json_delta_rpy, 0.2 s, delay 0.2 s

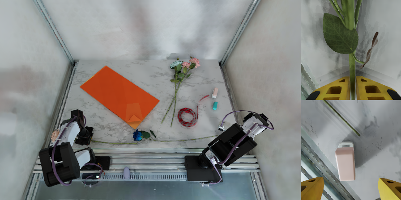R 121 -454 73, 7 10 -99, 83 -55 0, 62. L 129 340 15, 0 0 -100, 98 -20 0, 5. Camera -162 -8 967, 51 -1 -86, -1 -100 1

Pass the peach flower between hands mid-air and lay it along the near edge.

{"right": {"position": {"x": -0.3, "y": 0.3, "z": -0.3}, "grip": 0.67}, "left": {"grip": 0.00}}
